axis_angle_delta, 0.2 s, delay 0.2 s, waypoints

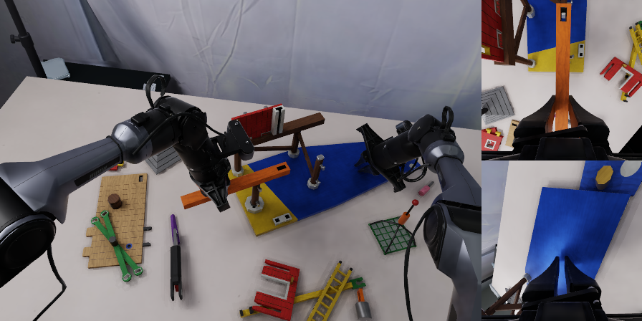R 555 -258 25, 30 33 -89, -67 -60 -45, 9. L 372 52 127, 13 -19 -97, -85 -52 -1, 22. Camera -16 -55 734, 60 10 -79, 16 -99 0

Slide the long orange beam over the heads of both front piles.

right position: 0.1 -0.4 -1.0; rotation: -0.99 0.05 -0.12 1.1; gripper: 0.9
left position: 0.8 -1.3 0.2; rotation: -0.51 -0.83 0.23 0.6; gripper: 0.0
